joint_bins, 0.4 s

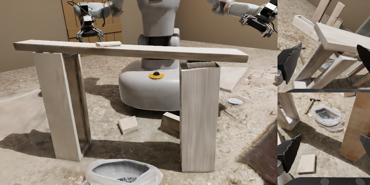R joints -122 66 83 136 32 -23 -50, 272 -298 479, 71 46 -54, 53 -85 -3, 87. L joints 117 -62 -84 -115 -70 22 47, 316 421 538, 90 -41 -16, -29 -83 47, 82. Camera 1198 171 643, -89 -23 -40, -23 97 -5

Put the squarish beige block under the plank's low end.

122 116 105 141 120 116 148 238 128 127 139 128 109 131 118 222
